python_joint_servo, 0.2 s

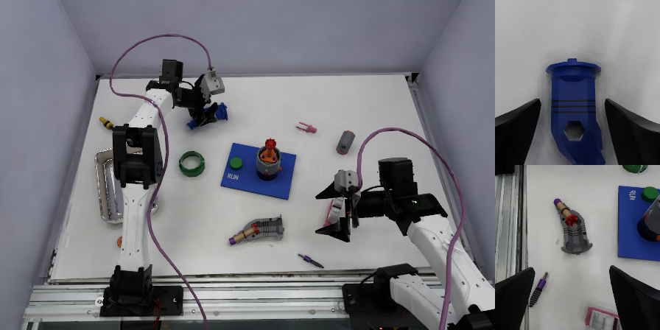R joints 8 51 36 -38 -65 -52, 169 -138 166, 11 93 -35, 99 -12 0, 85. L joints -6 148 128 -36 44 56, 586 149 40, 32 -74 -59, -94 -31 -12, 73. Camera -155 47 969, 50 -1 -87, -1 -100 1
right.servo_j([0.140, 0.893, 0.621, -0.669, -1.130, -0.916])
right.gripper.move(0.085)
left.servo_j([-0.102, 2.577, 2.238, -0.635, 0.773, 0.980])
left.gripper.move(0.073)

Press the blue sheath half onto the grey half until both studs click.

right.gripper.move(0.086)
left.servo_j([-0.101, 2.575, 2.201, -0.597, 0.773, 0.978])
